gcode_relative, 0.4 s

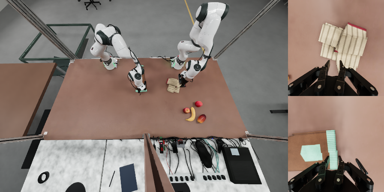R 422 -71 19, 0 -1 -100, 100 1 0, 38. L 371 485 81, -1 0 -100, -100 4 1, 39. Camera 877 -12 1040, -35 1 -94, 1 100 0

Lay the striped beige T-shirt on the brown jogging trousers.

T1 G91 G1 X-0.4 Y-0.2 Z-0.2 A0.0 B0.0 C0.0 S0.1
T2 G91 G1 X0.0 Y0.0 Z0.0 A0.0 B0.0 C0.0 S38.1
